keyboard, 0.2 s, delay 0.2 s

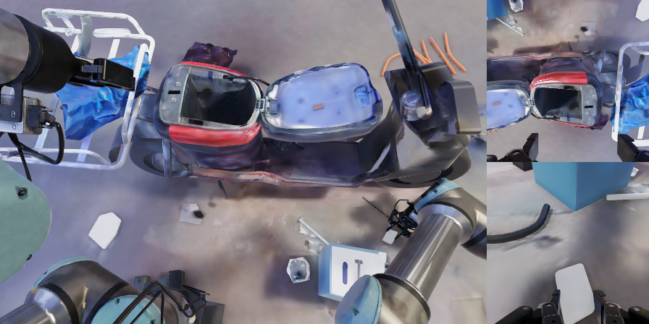R 554 1381 281, -52 73 -44, -65 0 76, 41. L -254 349 322, 10 87 48, -98 1 18, 87. Camera 1397, -8 90 43, 100 9 0

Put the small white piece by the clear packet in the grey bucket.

R> x19
